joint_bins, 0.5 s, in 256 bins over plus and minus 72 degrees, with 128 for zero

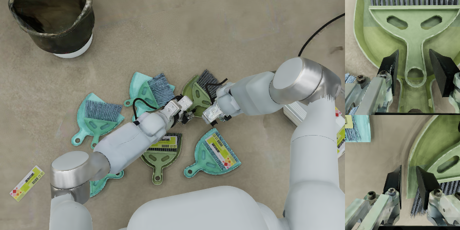R joints 10 69 -118 66 31 -14 -14, 431 -216 23, 15 6 -99, 91 39 16, 19. L joints 20 -83 68 -44 -51 6 3, 476 -134 23, 36 -58 -73, -87 -50 -4, 36. Camera 88 22 1473, 25 -5 -97, -20 -98 0

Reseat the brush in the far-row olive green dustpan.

128 128 128 127 128 129 127 0 128 128 128 128 128 129 128 0
